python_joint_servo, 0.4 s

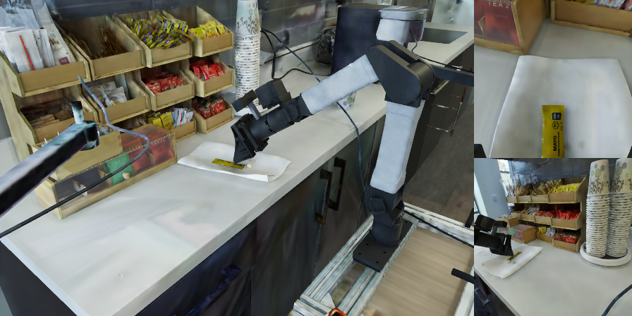R joints 0 89 51 1 -13 -10, 413 28 36, 78 22 -59, 27 -96 0, 42. Camera -181 747 533, 57 -67 -47, -76 -65 0
arm.servo_j([-0.006, 1.559, 0.888, 0.025, -0.224, -0.167])
arm.gripper.move(0.042)

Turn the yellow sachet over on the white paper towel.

arm.servo_j([-0.008, 1.565, 0.883, 0.027, -0.228, -0.162])
